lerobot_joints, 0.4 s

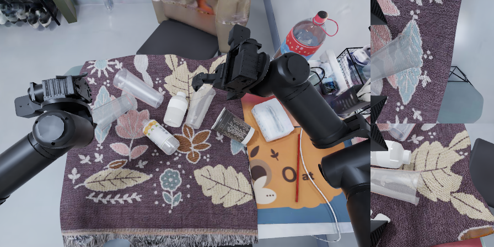R joints -51 -28 43 -87 -140 36 -87, 517 -71 123, 20 23 -95, -20 -94 -27, 108. L joints -54 59 -60 -118 146 -63 90, 484 329 122, 21 4 -98, 97 15 21, 108. Camera 188 37 761, 33 -2 -94, -6 -100 0
{"right_j1.pos": -51.3, "right_j2.pos": -27.6, "right_j3.pos": 42.9, "right_j4.pos": -87.1, "right_j5.pos": -140.0, "right_j6.pos": 36.5, "right_j7.pos": -86.5, "right_grip.pos": 100, "left_j1.pos": -54.2, "left_j2.pos": 59.1, "left_j3.pos": -60.4, "left_j4.pos": -117.8, "left_j5.pos": 146.2, "left_j6.pos": -62.9, "left_j7.pos": 89.8, "left_grip.pos": 100}

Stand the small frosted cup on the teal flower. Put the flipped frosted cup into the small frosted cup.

{"right_j1.pos": -56.0, "right_j2.pos": -27.3, "right_j3.pos": 49.8, "right_j4.pos": -82.2, "right_j5.pos": -146.0, "right_j6.pos": 26.6, "right_j7.pos": -85.5, "right_grip.pos": 100, "left_j1.pos": -60.7, "left_j2.pos": 54.4, "left_j3.pos": -63.7, "left_j4.pos": -108.0, "left_j5.pos": 155.2, "left_j6.pos": -74.7, "left_j7.pos": 89.9, "left_grip.pos": 100}
